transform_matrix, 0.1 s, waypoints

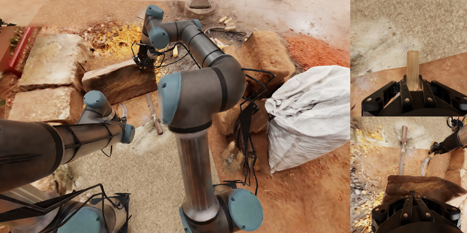R 722 94 193, -12 33 -94, -29 89 35, 1. L 431 255 32, 1 0 -100, -23 97 0, 38. Camera 77 -4 831, 45 -9 -89, -10 -99 5
right matrix: -0.951 -0.287 -0.119 0.722 -0.310 0.891 0.331 0.094 0.011 0.352 -0.936 0.193; gripper: 0.001
left matrix: -0.972 -0.233 0.007 0.431 -0.233 0.972 0.002 0.255 -0.007 0.000 -1.000 0.032; gripper: 0.038

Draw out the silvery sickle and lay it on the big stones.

right matrix: -0.954 -0.279 -0.107 0.723 -0.299 0.895 0.330 0.095 0.003 0.347 -0.938 0.193; gripper: 0.000
left matrix: -0.971 -0.238 -0.002 0.426 -0.238 0.971 -0.002 0.254 0.003 -0.002 -1.000 0.033; gripper: 0.001
